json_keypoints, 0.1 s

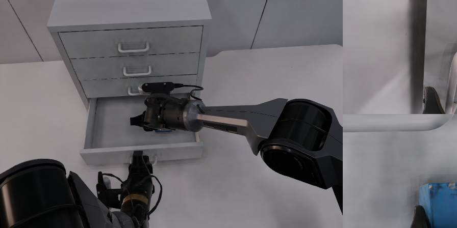R 400 11 68, 47 -5 -88, -6 -100 2, 50. L 270 74 68, 83 -13 -55, 54 -4 84, 34. Camera 4 38 678, 56 -7 -82, -13 -99 0
{"right": {"points": [343.6, 16.5, 173.9, 402.5, 46.0, 67.7, 398.2, -23.9, 68.9]}, "left": {"points": [170.2, 89.5, 133.1, 284.3, 72.9, 90.2, 255.0, 75.3, 45.1]}}

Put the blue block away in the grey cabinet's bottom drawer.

{"right": {"points": [340.4, 16.4, 161.8, 399.0, 24.5, 56.3, 397.3, -4.1, 57.1]}, "left": {"points": [170.3, 89.5, 133.2, 284.4, 72.9, 90.3, 254.9, 75.3, 45.0]}}
